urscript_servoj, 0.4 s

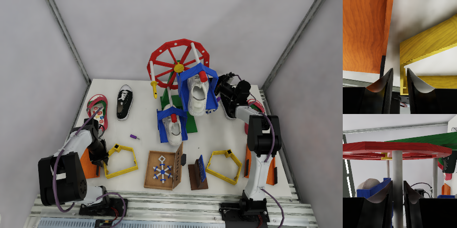R joints 2 127 86 52 -50 106, 550 -129 251, 59 80 12, -4 17 -98, 14. L joints 12 83 46 -52 -1 -8, 187 346 36, 2 0 -100, 36 -93 1, 19. Camera -127 33 931, 57 0 -82, 3 -100 3
servoj([0.0330, 2.2220, 1.4962, 0.9104, -0.8773, 1.8469]) # right
rq_move(214) # right
servoj([0.2162, 1.4439, 0.7958, -0.9038, -0.0213, -0.1427]) # left
rq_move(199) # left

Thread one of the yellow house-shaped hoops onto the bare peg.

rq_move(255) # right
servoj([0.2105, 1.4488, 0.7693, -0.9002, -0.0182, -0.1489]) # left
rq_move(202) # left
